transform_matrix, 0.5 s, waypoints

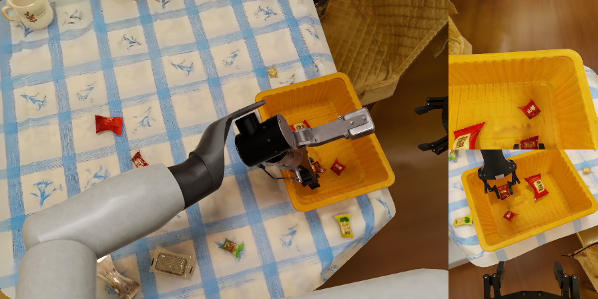R 346 -406 142, 22 60 -77, 94 -35 0, 70. L 358 -200 35, 0 -50 -87, -100 1 0, 29. Camera 119 53 861, 37 -10 -92, -27 -96 0
right matrix: 0.271 0.936 0.224 0.346 0.718 -0.351 0.601 -0.406 0.641 -0.002 -0.767 0.142; gripper: 0.070
left matrix: -0.014 -1.000 -0.004 0.358 -0.868 0.014 -0.496 -0.200 0.496 -0.004 -0.868 0.035; gripper: 0.029

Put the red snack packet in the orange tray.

right matrix: 0.270 0.937 0.223 0.346 0.718 -0.350 0.602 -0.406 0.642 -0.003 -0.767 0.142
left matrix: -0.012 -1.000 -0.006 0.357 -0.868 0.014 -0.496 -0.202 0.496 -0.001 -0.869 0.027; gripper: 0.042
